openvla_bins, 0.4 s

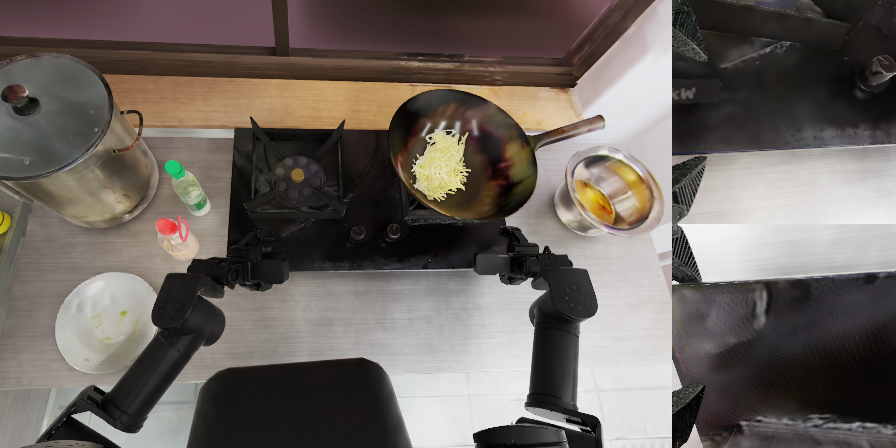R 440 75 1060, 3 -6 100, -1 -100 -6, 83. L -152 79 989, 34 -7 94, 0 100 7, 85. Camera 1076, 8 -34 -94

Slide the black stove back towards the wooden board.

127 125 130 126 128 129 216 128 124 130 128 128 128 215
